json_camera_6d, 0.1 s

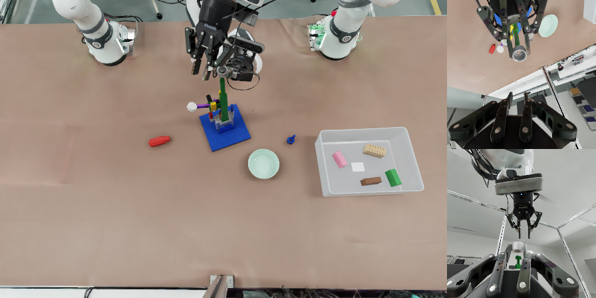R -2 -217 755, -35 35 -87, -89 -41 19, 30. L -56 -190 662, -30 83 47, 83 47 -31, 28. Camera 1022, -4 -35 -94
{"right": {"position": [-0.002, -0.217, 0.755], "rotation": [0.293, -0.841, -0.455, -0.892, -0.412, 0.188], "gripper": 0.030}, "left": {"position": [-0.056, -0.190, 0.662], "rotation": [0.477, -0.290, 0.830, 0.825, 0.473, -0.308], "gripper": 0.028}}

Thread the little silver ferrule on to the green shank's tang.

{"right": {"position": [-0.004, -0.214, 0.761], "rotation": [0.295, -0.830, -0.474, -0.884, -0.426, 0.195], "gripper": 0.000}, "left": {"position": [-0.056, -0.190, 0.662], "rotation": [0.476, -0.290, 0.830, 0.825, 0.473, -0.308], "gripper": 0.028}}
